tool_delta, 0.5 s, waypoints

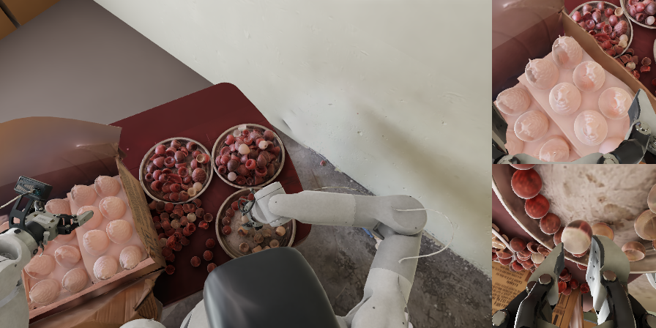R -9 1099 318, -30 95 13, 48 27 -84, 23. L -448 827 278, 24 58 78, 95 2 -30, 126. Camera 1169, -1 91 42, 100 1 0

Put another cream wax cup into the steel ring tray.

R502502523499501501477
